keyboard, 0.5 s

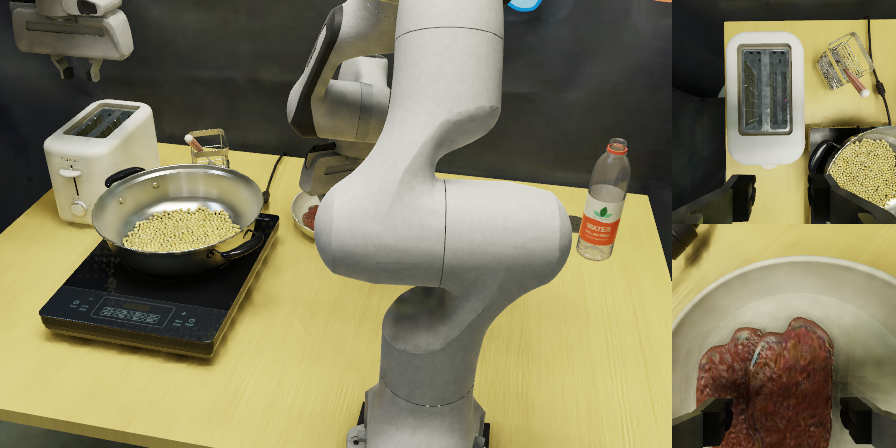R 16 709 1159, -13 99 -11, 79 17 59, 71. L -436 453 1160, 0 100 0, 97 0 -24, 35. Camera 745, 0 55 84, 100 0 0

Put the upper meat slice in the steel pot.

R> f11 w1
